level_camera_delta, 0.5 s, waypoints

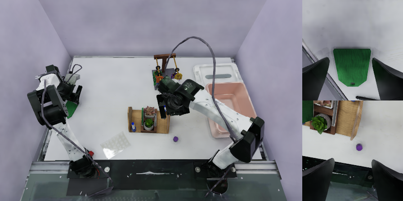R 96 755 383, -7 94 34, 98 0 20, 71. L -469 922 559, 7 96 27, 96 1 -27, 84. Camera 948, 0 86 52, 100 0 0

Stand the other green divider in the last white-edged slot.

R500500500500501500501 L502510495498500499501
